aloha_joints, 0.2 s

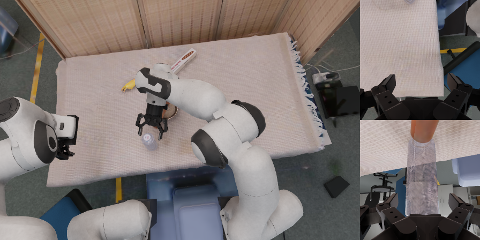R joints 26 41 6 -94 36 87 -12, 344 154 128, -84 23 -49, -26 -96 1, 85. L joints 11 -45 16 -152 11 108 64, 280 409 332, 0 -1 -100, -100 -1 0, 85. Camera 75 6 1138, 32 1 -95, -3 -100 -2
[0.187, -0.778, 0.285, -2.647, 0.190, 1.881, 1.117, 1.00, 0.455, 0.721, 0.111, -1.647, 0.633, 1.522, -0.202, 1.00]

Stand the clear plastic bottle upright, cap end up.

[0.187, -0.778, 0.285, -2.647, 0.190, 1.881, 1.117, 1.00, 0.410, 0.758, 0.108, -1.483, 0.604, 1.392, -0.156, 0.99]
